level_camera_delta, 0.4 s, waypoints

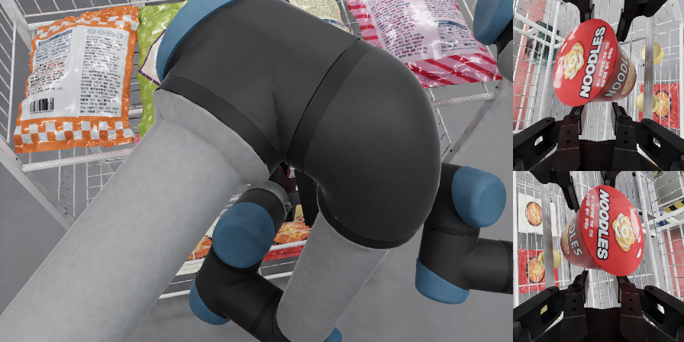R 166 813 429, -48 68 55, -4 -65 76, 30. L 59 815 408, 28 68 68, 22 64 -74, 30. Camera 594, 0 89 45, 100 0 0

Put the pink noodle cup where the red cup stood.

R510503500499499500501 L489502497500500500500
